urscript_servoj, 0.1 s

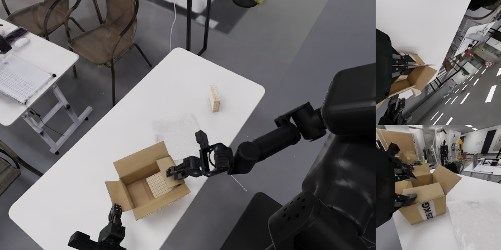R joints -23 -4 67 -87 -110 -23 -36, 421 187 139, 58 57 -58, -42 -40 -81, 40. L joints -26 50 -31 -47 68 23 -57, 498 410 135, 63 -70 -32, -35 -63 70, 4. Camera 146 447 1088, 33 -42 -85, -79 -62 0
servoj([-0.4037, -0.0779, 1.1615, -1.5228, -1.9152, -0.3947, -0.6316]) # right
rq_move(160) # right
servoj([-0.4532, 0.8768, -0.5360, -0.8231, 1.1903, 0.4098, -1.0010]) # left
rq_move(246) # left

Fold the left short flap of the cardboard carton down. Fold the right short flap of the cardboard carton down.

servoj([-0.3887, -0.0894, 1.1674, -1.5121, -1.9186, -0.3928, -0.6087]) # right
servoj([-0.4533, 0.8765, -0.5360, -0.8231, 1.1902, 0.4098, -1.0018]) # left
rq_move(153) # left
